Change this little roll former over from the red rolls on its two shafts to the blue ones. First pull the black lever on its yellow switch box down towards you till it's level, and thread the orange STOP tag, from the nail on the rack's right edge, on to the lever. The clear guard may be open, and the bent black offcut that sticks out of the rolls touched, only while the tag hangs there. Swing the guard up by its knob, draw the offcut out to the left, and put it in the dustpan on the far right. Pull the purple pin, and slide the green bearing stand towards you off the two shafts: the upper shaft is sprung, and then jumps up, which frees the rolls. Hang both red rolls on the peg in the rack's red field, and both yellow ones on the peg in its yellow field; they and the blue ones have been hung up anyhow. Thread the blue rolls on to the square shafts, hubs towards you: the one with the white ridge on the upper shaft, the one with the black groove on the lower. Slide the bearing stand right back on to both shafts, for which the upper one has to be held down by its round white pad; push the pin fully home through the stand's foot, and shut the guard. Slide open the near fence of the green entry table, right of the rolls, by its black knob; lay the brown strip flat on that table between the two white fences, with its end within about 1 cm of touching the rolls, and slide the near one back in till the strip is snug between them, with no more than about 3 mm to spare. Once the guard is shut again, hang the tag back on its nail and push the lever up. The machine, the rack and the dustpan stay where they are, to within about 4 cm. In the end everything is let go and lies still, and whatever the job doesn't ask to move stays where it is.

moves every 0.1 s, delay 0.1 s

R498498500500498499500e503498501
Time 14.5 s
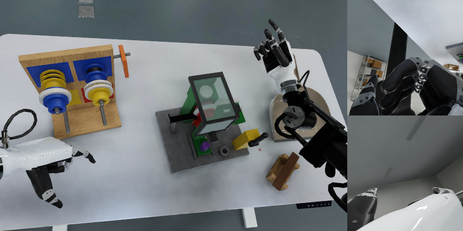C564 R583614371450436559542542581095e620602265 L472641272567558454549512587095e429554225

R493494497499491498500e512494503
R487490492498482495500e523488504
R485493483496474490500e533481505
R487501471493469486500e540474504
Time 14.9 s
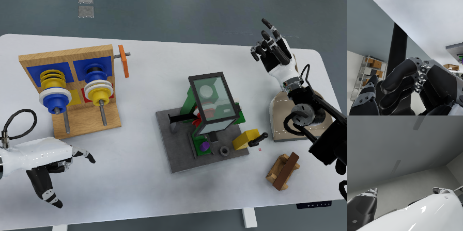C564 R579612369440439552531543585095e624600265 L472641272567558454549512587095e429554225

R495513456489467482500e544468501
R508526440484467478500e546464496
R524536428480469477500e545462491
R538538420479472477500e540462488
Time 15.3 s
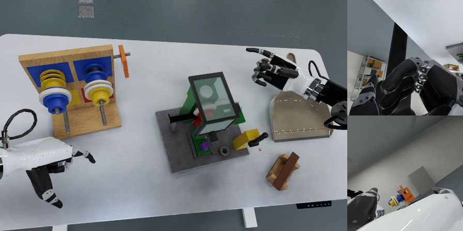C564 R575621345407469518497558581095e643586265 L472641272567558454549512587095e429554225

R547533419479476479500e534464485
R549524427480481483500e527469484
R542515443485487487500e520477487
R527506466491493493500e512485491
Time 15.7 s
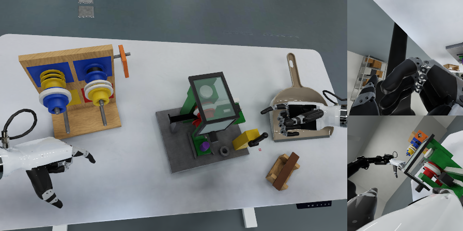C564 R592634313401497490492581557095e656573260 L472641272567558454549512587095e429554225

R511501487497498498500e505494496
R502500498
hold
hold
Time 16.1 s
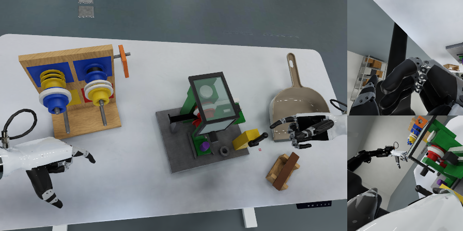C564 R597635307401500486493584553095e658570258 L472641272567558454549512587095e429554225

hold
R493500498
R485500495
R480500493
R481500493
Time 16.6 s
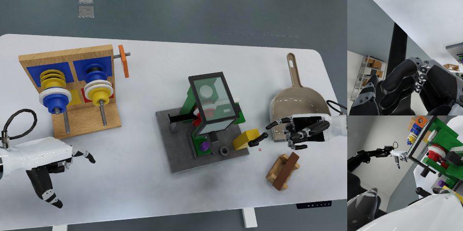C564 R593635306401500486493584553095e658570258 L472641272567558454549512587095e429554225

R481500493
R480500494
R489499492
R497499490
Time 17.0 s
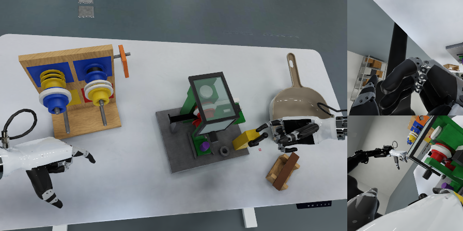C564 R585635303401500486493584553095e658570258 L472641272567558454549512587095e429554225

R503500491
R503500491
R504500488
R506500484
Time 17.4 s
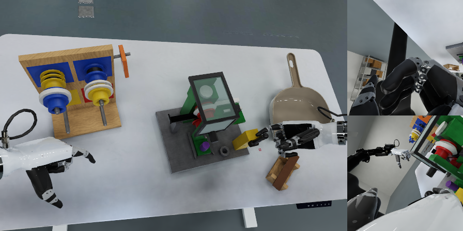C564 R585635300401500486493584554095e660569256 L472641272567558454549512587095e429554225

R507503481
R507505480
R507508480
R507511481
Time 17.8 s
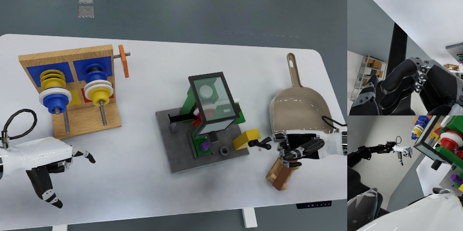C564 R587635293401500486492584554095e663568252 L472641272567558454549512587095e429554225

R506514482
R506516483
R505518485
R505520487
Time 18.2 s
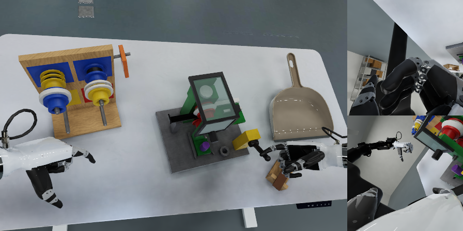C564 R589640287401499486492584554095e664568250 L472641272567558454549512587095e429554225

R504516491
R502512494
R501507497
R501504497
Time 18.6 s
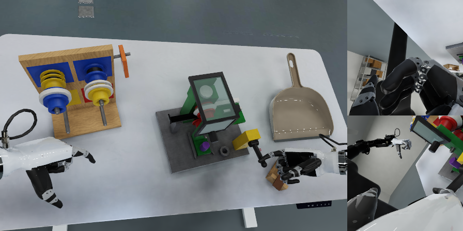C564 R590644285401500486492584554095e664570249 L472641272567558454549512587095e429554225

R516489503499500499460
R532475509499500499460
R543470518501501499468
R545472518501501499484
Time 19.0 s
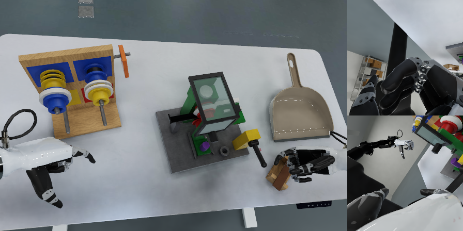C564 R598638286401499485492585552050e666566247 L472641272567558454549512587095e429554225

R535476513501501499495
R523479510
R511488505
R504496503
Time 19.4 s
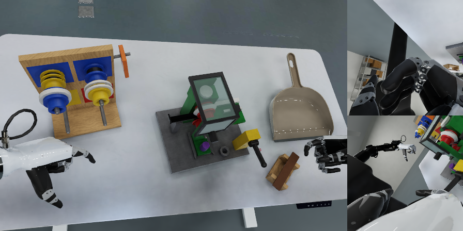C564 R610629290401500486493585552038e667561245 L472641272567558454549512587095e429554225

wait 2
L501500500e500500500
L503499502500499499500e500500501
L506496504500499497500e500501502
L509494506500498496500e500501502
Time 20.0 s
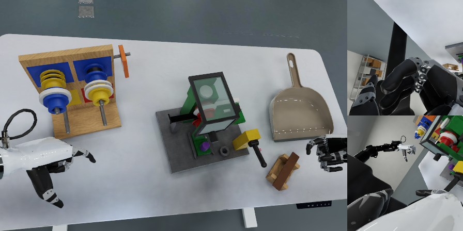C564 R610629291401500486493585553038e667560245 L473641272568557455548512587095e429554225

L511494507499497495500e501501503
L514492508499497494500e501501504
L516489511500497493500e501502505
L518488512499496492500e501502506
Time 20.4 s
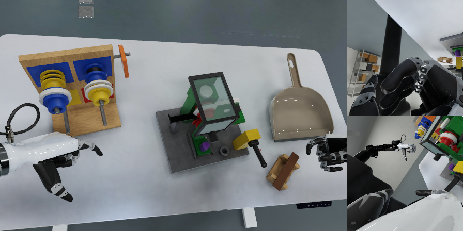C564 R610629291401500486493585553038e667560245 L477638276575551458544509589095e429555226

L520486513499495491500e502502506
L521484515499495490500e502502507
L522483516498495489500e502502508
L523481517497494488500e502503509
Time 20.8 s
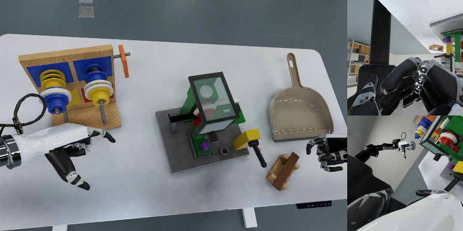C564 R610629291401500486493585553038e667560245 L485632282584539463538505593095e430555228

L524479517497494487500e503502509
L524477518497494487500e503502509
L524475519497494486500e503502510
L523475519496494486500e504501511
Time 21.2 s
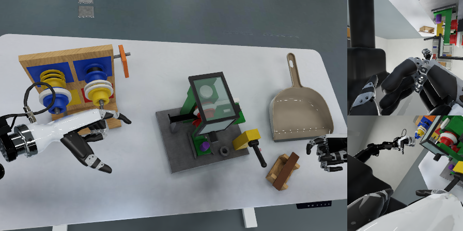C564 R610629291401500486493585553038e667560245 L494623290594520472528504596095e431556232

L523474519495494485500e504501511
L522472520494493484500e505501512
L521473519493493484500e505501512
L520473520493494484500e506501512
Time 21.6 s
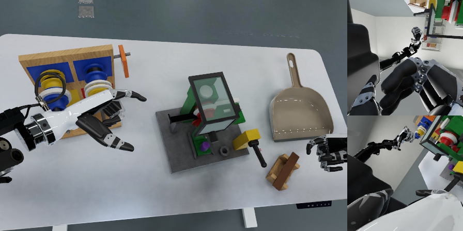C564 R610629291401500486493585553038e667560245 L502612298598496483518507598095e433557236

L518473520493494484500e506501513
L517474520492494484500e507500513
L516474520491494483500e507499514
L515475520491494483500e508499514
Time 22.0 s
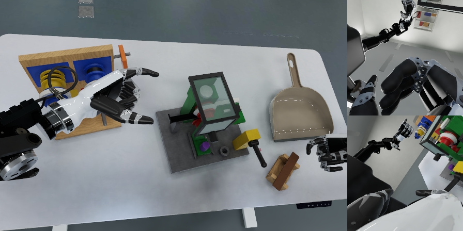C564 R610629291401500486493585553038e667560245 L507602306596474494510514599095e435557240

L514477520490494484500e508498514
L513479520489494484500e509498514
L512480520489494484500e509498514
L511483519489494484500e510497514
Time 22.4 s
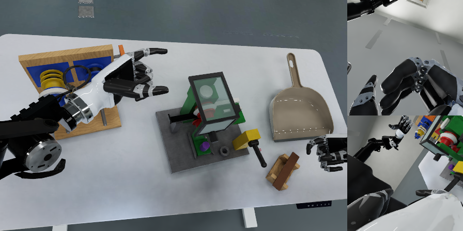C564 R610629291401500486493585553038e667560245 L512592317585449513503530595095e438556246

L509486518488494484500e510497514
L509488518488495484500e511496514
L508491517488495485500e511495514
L508493516487494486500e511494513
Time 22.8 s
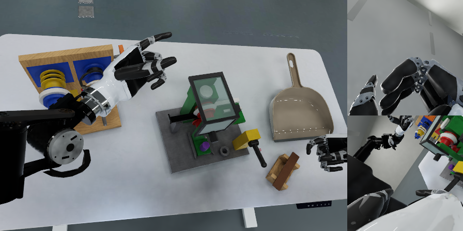C564 R610629291401500486493585553038e667560245 L513587326568435533502547588095e442555252

L507496515487494487500e511494512
L507499514487494487500e512494512
L506501514486494487500e513493512
L506503512486494488500e513493511
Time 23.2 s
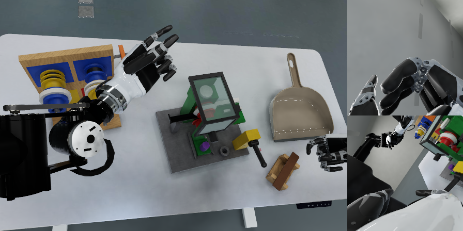C564 R610629291401500486493585553038e667560245 L514587333549432554503564577095e447553257

L505505510487494489500e513493511
L505509508487494490500e514493511
L504510507487494491500e514492510
L504511506487493491500e514492509
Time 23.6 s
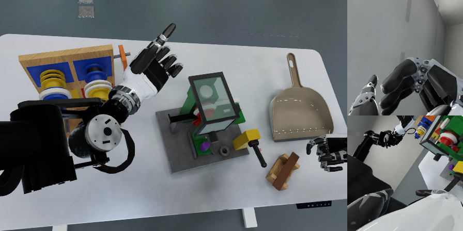C564 R610629291401500486493585553038e667560245 L513592338530439573506578563095e452550261

L503512504488493492500e514492509
L502513502488493493500e514492508
L500514501488492493500e513491507
L500514499488493494500e513492507
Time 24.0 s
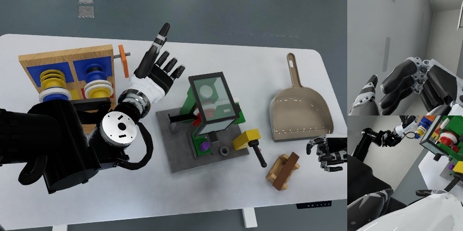C564 R610629291401500486493585553038e667560245 L512598340513452587509588547095e457547264

L500515497489493495500e513491506
L498514496490492496500e513492506
L498514495490492497500e513492505
L496514494490492497500e512492504
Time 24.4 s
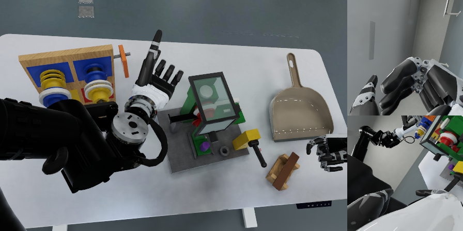C564 R610629291401500486493585553038e667560245 L509605338498467594510594533095e462544266

L496513493491492497500e512492504
L496512493492493498500e512492503
L495512492492493498500e511492503
L494511492493493499500e510493502
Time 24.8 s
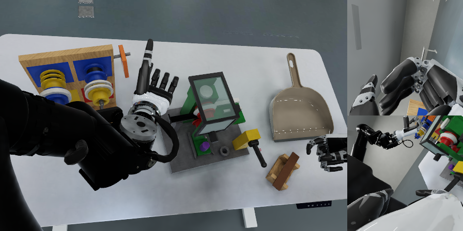C564 R610629291401500486493585553038e667560245 L505612336484481597510597521095e466541268

L495509492494494499500e510494502
L494509491494493499500e510493502
L495507492494494500500e509494501
L495506492495495500500e508495501
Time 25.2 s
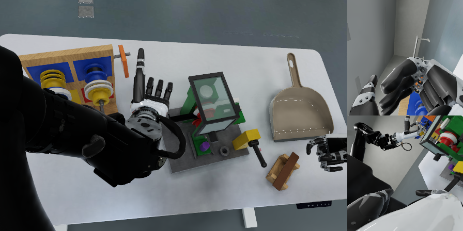C564 R610629291401500486493585553038e667560245 L502616332472491596510599512095e470538269

L494506493496495500500e507495501
L496505493497496500500e507496501
L497504494497496500500e506496501
L496503494497496500500e506496500
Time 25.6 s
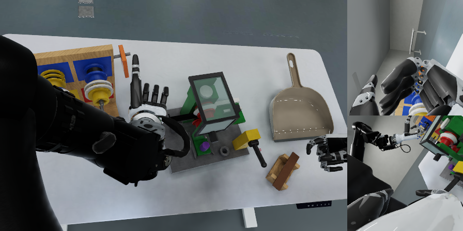C564 R610629291401500486493585553038e667560245 L500619329465497594509599507095e472537269

L494505495497497500500e508494501
L496504496e512492501
L497503497499498500500e514491501
L498502498e515491502
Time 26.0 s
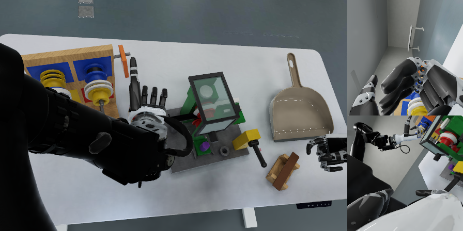C564 R610629291401500486493585553038e667560245 L498620328462499593509599504095e470538269

Le516489501
Le516489501
Le516488501
Le516489501
L498505503
L497509507
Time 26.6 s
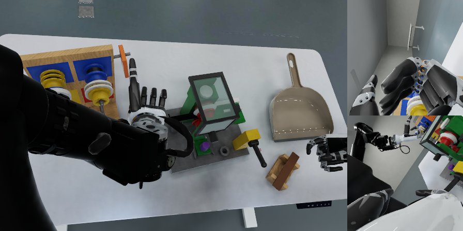C564 R610629291401500486493585553038e667560245 L498620328461500592509599504095e470539269

L497512508
L498510506e493513501
L498510506e492515500
L493513506
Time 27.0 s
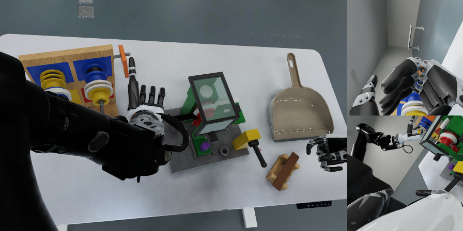C564 R610629291401500486493585553038e667560245 L497624331462499592509599504095e469543269

L495513507
L498510506
L498510506
L498512508e495514500
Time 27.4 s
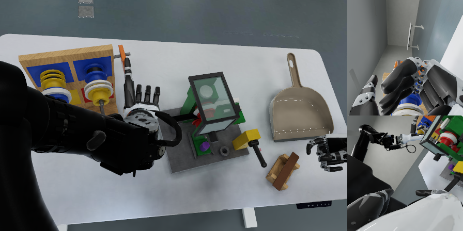C564 R610629291401500486493585553038e667560245 L495628333461500592509599504095e468547270

L497513508e495516500
L494512505
L495506508
L496502512
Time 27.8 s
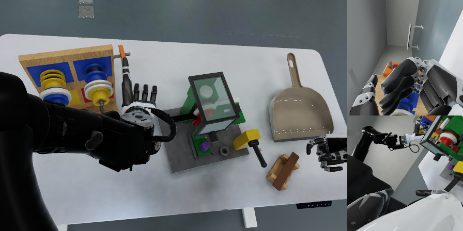C564 R610629291401500486493585553038e667560245 L494632336461500592509600504095e467552270

L496500512
L496500511e494507498
L498500508e492507497
L493502504
